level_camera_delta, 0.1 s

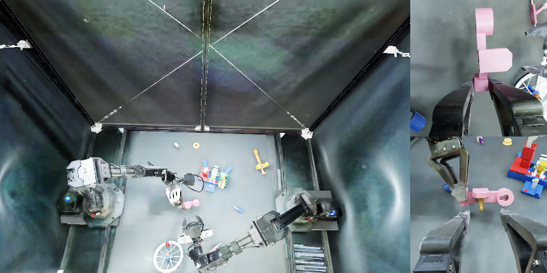R -35 1178 153, -22 36 90, 97 1 23, 37. L -85 1205 209, 37 79 -49, 19 -58 -80, 16. Camera 1269, 2 90 43, 100 -3 0

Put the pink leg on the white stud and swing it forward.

R497491501500500502501 L500500500500500500484
